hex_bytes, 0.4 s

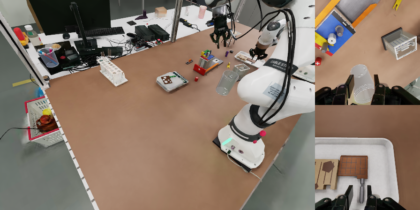R 886 616 1129, 34 86 37, 74 0 -67, 29. L 465 440 947, 32 88 -35, 95 -31 10, 40. Camera 672, 6 75 66, 100 -8 0

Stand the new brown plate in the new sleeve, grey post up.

79A7DD8607F580480EAA98088008068008008008D9
